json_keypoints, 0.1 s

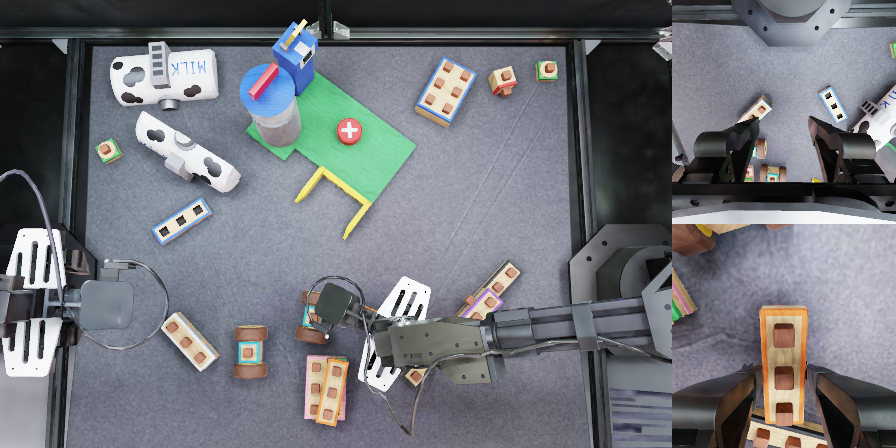R -62 -92 36, 0 -1 -100, 91 -41 0, 31. L -11 307 201, -1 -4 -100, 100 0 -1, 53. Camera 2 -9 844, 12 0 -99, 0 -100 0
{"right": {"points": [-62.1, -91.8, 155.7, -85.1, -81.9, 35.6, -38.7, -103.0, 35.8]}, "left": {"points": [-10.6, 311.2, 321.0, 25.4, 306.6, 200.9, -47.8, 306.6, 201.3]}}

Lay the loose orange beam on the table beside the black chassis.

{"right": {"points": [-62.6, -91.0, 147.5, -72.1, -87.2, 27.5, -53.9, -95.5, 27.5]}, "left": {"points": [-10.3, 307.5, 316.3, 27.1, 306.2, 196.4, -46.9, 306.0, 196.2]}}
